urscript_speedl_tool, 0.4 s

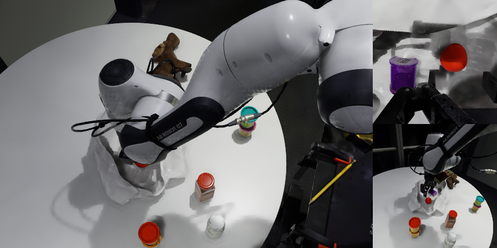R -138 889 420, -1 100 -1, -20 -1 -98, 60. Camera 972, 0 87 49, 100 0 0

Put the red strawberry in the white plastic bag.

speedl(in_tool([-0.001, 0.001, -0.138, 0.00, 0.00, 0.00]), a=5)
rq_move(73)
